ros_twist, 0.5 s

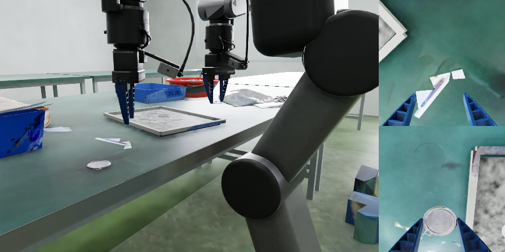R 248 -137 65, 0 0 -100, 22 98 0, 41. L 255 229 67, 1 -1 -100, -62 79 -1, 55. Camera -237 657 191, 58 -78 -23, -80 -60 0

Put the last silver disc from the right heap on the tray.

right_twist: {linear: {x: 0.010, y: 0.214, z: -0.028}, angular: {x: 0.00, y: 0.00, z: 1.22}}
right_gripper: {position: 0.035}
left_twist: {linear: {x: -0.099, y: 0.211, z: -0.023}, angular: {x: -0.01, y: 0.00, z: -0.01}}
left_gripper: {position: 0.056}
